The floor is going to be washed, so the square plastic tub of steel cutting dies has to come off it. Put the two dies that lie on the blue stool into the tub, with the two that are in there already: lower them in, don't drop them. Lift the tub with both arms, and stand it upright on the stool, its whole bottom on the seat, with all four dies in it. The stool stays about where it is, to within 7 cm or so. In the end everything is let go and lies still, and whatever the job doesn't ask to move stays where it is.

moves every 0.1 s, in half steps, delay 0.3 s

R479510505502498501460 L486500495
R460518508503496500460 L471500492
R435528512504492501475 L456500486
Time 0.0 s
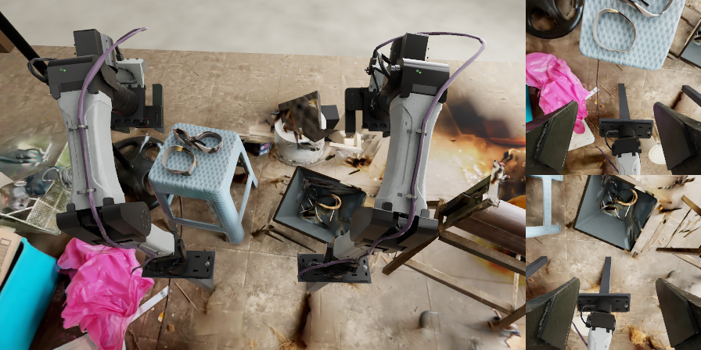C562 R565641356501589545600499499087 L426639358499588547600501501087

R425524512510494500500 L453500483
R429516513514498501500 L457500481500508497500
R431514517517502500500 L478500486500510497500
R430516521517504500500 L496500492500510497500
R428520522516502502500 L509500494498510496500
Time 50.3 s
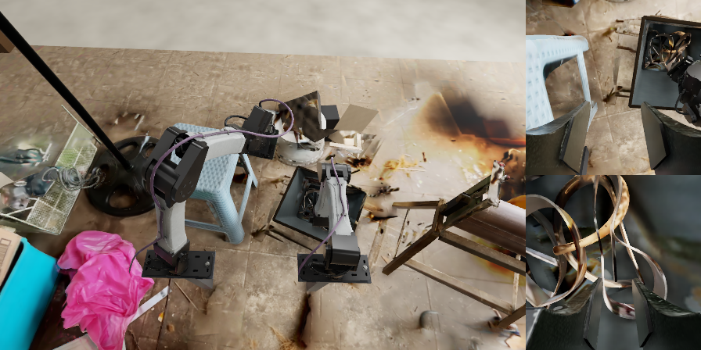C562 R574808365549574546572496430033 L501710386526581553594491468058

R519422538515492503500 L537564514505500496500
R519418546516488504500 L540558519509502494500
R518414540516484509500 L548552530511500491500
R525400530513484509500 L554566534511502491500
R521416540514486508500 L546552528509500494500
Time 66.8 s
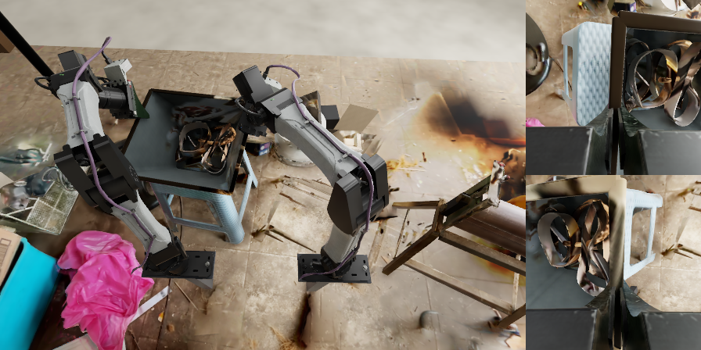C562 R487663376477578558591538484004 L409663391535574558593468484005

R475504490492506501496 L476494502503508502496
R480506490492506501496 L478494499503506502496
R481504492490506500496 L480494500502506501496
R479504492491506499496 L479494502502506501496
R480504490493506500496 L479494502503508502496
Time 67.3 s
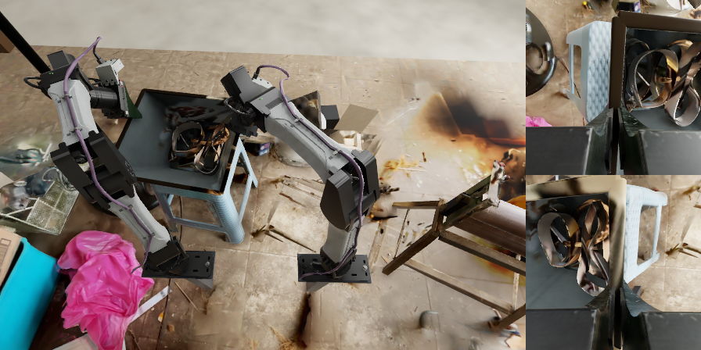C562 R481663377477578558591538484004 L404663391535574558594468484005

R485504489493506500496 L486494499504508501496
R491506489491506499496 L493496500503508500496
R497504490491506499496 L496494502503508500496
R499504492493506500496 L498494503503508500496
R501504491493506500496 L499494502503508500496
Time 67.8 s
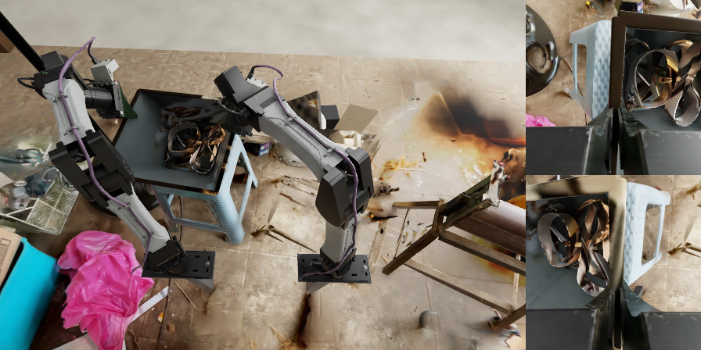C562 R478663377477578558591538484004 L400663391534574558594469484005

R503504490493506500496 L499494502503506500496
R503504490493506500496 L502496501503506500496
R503504492493506500496 L503496500503506500496
R502506494493504500496 L502496501504506501496
R502506497494504501496 L502494504
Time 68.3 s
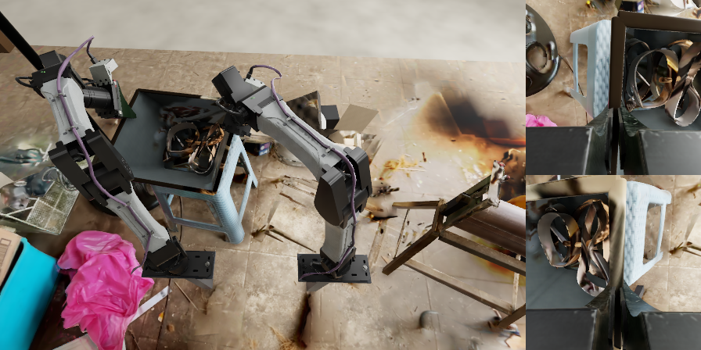C562 R477663376478579557591538483004 L400663391535574557593469484005

R501508498 L502494504
R501508498 L502494504
R501508498 L500494503
R500508497 L500494503
R500506497 L500494503
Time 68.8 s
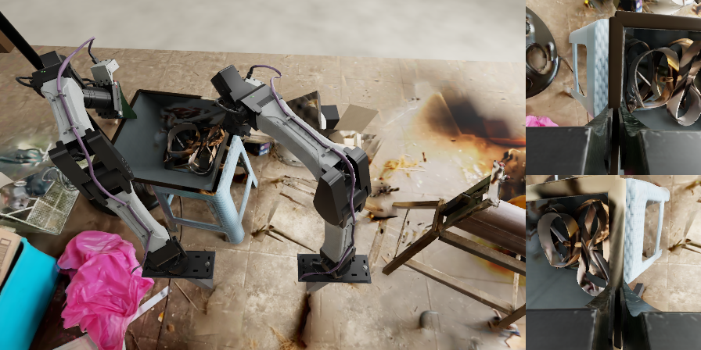C562 R477662376479580556591537482004 L400663391536574557593469481006

R500506497 L502494504
R500506497 L503494502
R498506499 L502494501
R500506497 L500494503
R497518498 L498508503
R492530497 L496520505
R492540497 L496530505
R496546499 L498542503
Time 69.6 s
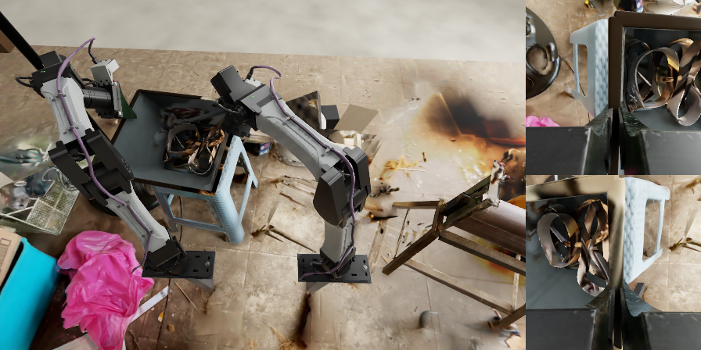C562 R477663375479580556591538481004 L400663391536574557593469480006

R500548497 L500548500
R501546498 L501546498
R500542500 L501538498
R500538500 L501534498
R500526500 L501526496
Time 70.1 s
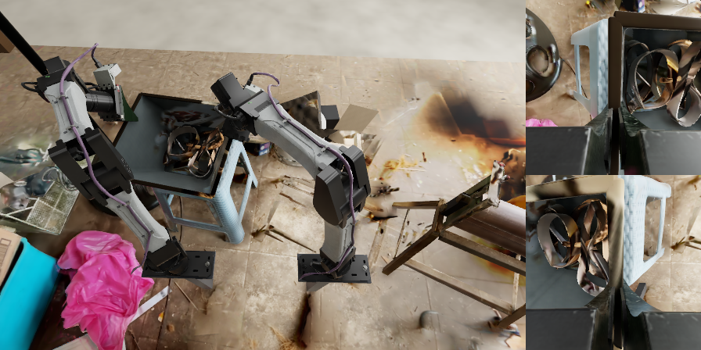C562 R476669375479581555590538479005 L399668392537574557593470479006

R502520501505496496496 L500526490494494501495
R503518500505494494496 L499526484492494501495
R503518500505494494496 L499524484490494500495
R503516500505494494496 L497524483490494500495
R503516500505494494496 L500524483490494500495
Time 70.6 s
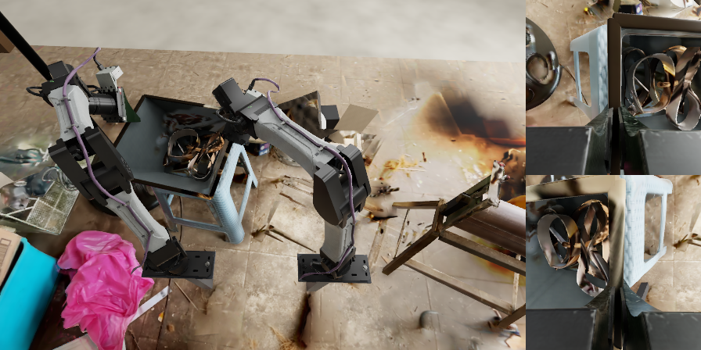C562 R476672375479581555589539476005 L399670394539571559592469476005

R503516500505494494540 L500524483490494500540
R504516498503494492540 L500524483490494500540
R507518493499494492535 L501528481485492497535
R521530478488494486507 L506546475475492490507
R524532473486494485500 L506554475472492487500
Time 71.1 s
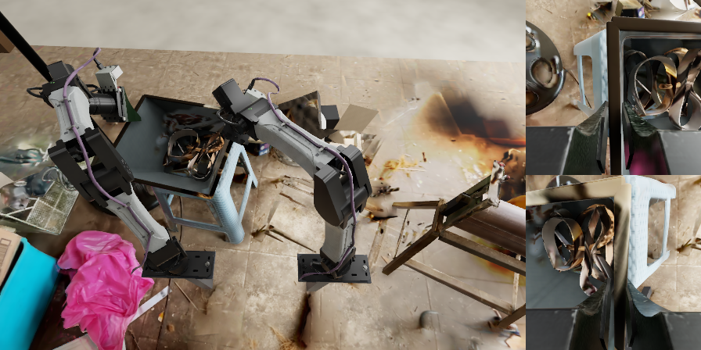C562 R475671378477577559588543478028 L399668395537569563593474474029

R523528475487496488500 L505548476474492488500
R523526475487498488500 L505546476475492490500
R519520477487498491500 L504538481479494492500
R522492479490500493500 L499502487486496495500
R526468484492500497500 L492466494494498498500
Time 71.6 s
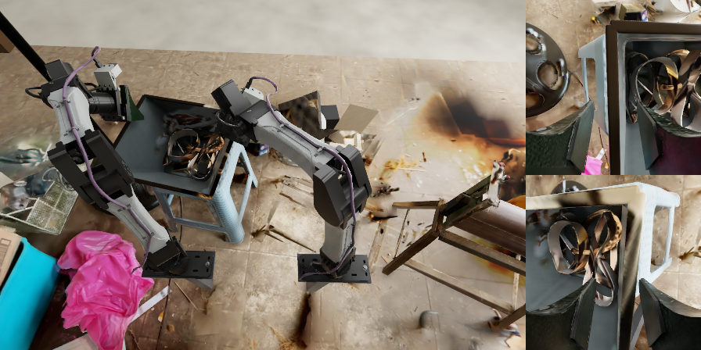C562 R474672378476576560589542481049 L399669394536569562593474475049

R531430481 L488422496
R537392480 L484388491506500502500
R547370462503500507500 L500380463
R555372444 L515386435
R541416450 L523426440
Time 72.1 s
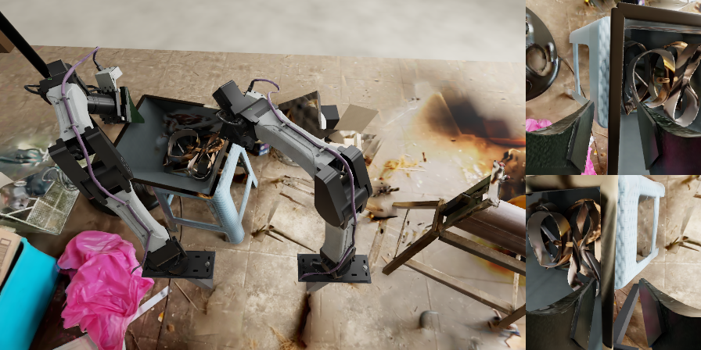C562 R479671374481581555591535479049 L398668392537574557593469480049

R523460468 L522442459
R508494486493498500500 L515446479509506504500
R502506494493498500500 L510446490514506508500
L506446495516506509500
R496500502 L505450496517506510500
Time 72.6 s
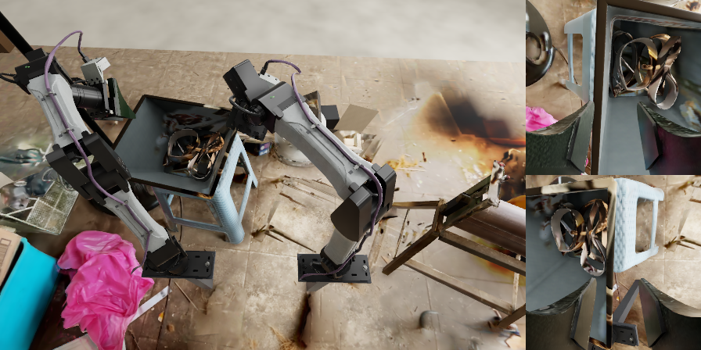C562 R486652368479578558590539481049 L399658385538575554592465484049

R495498504 L504454498516506509500
R495498504 L504464498513504507500
R494500505 L502482501509502501500
R496504505
R496506505 L500508503
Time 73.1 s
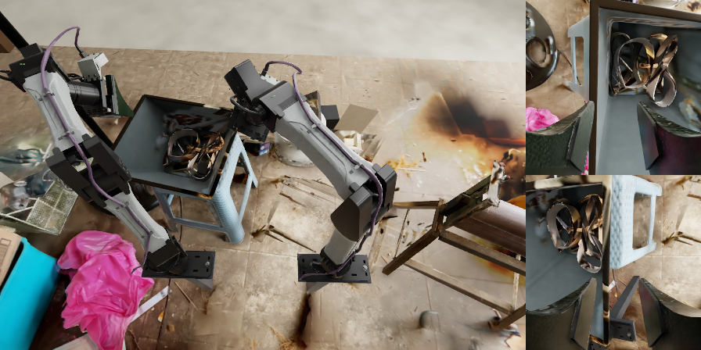C562 R487652367479580557590538480049 L399652384536574557593469481049

R498504503 L499510502
L499512502
L499512502
L499510502
L498506503
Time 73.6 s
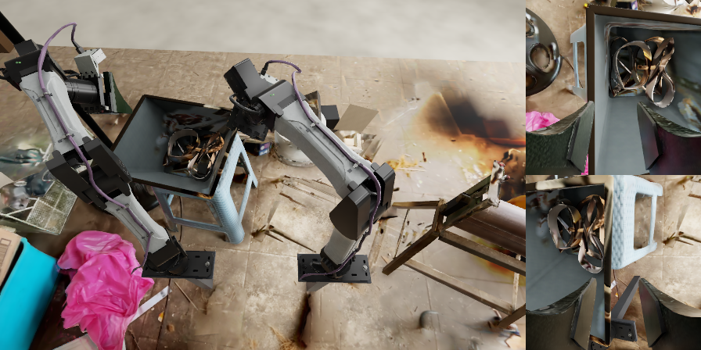C562 R486652367479580556590538480049 L400650384536573558593470479049

L496504505
L496504505
L496502505
L496502505
L498502503
L498502503
L498504503
hold
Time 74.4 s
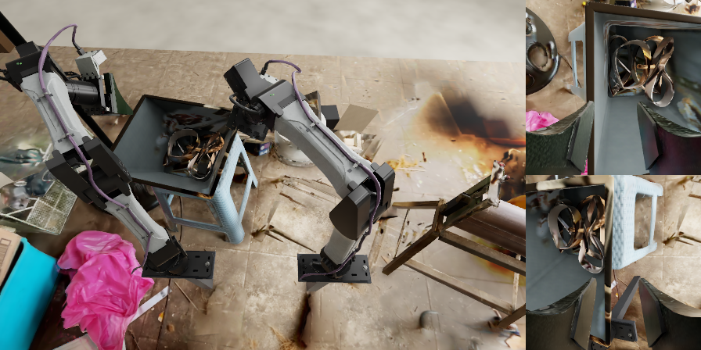C562 R486652368479580556590538480049 L400651384537573558593469479049

hold
hold
hold
hold
hold
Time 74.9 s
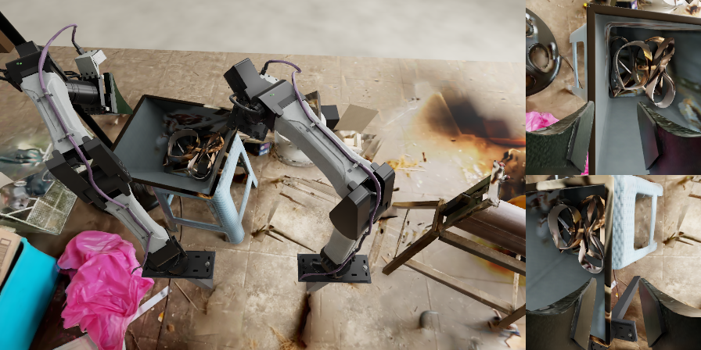C562 R486652368479580556590538480049 L400650384536573558593470479049

hold
hold
hold
hold
hold
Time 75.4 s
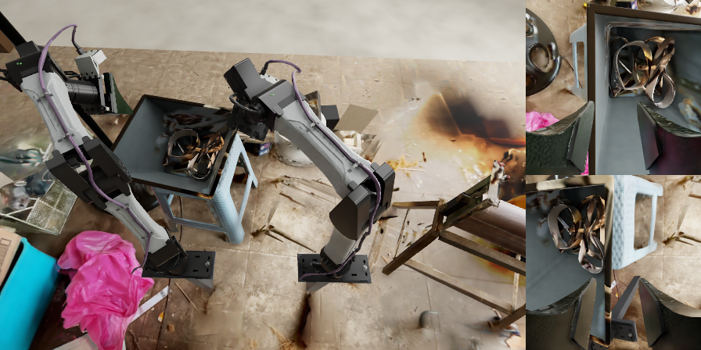C562 R486652368479580556590538480049 L400650384536573558593470479049

done
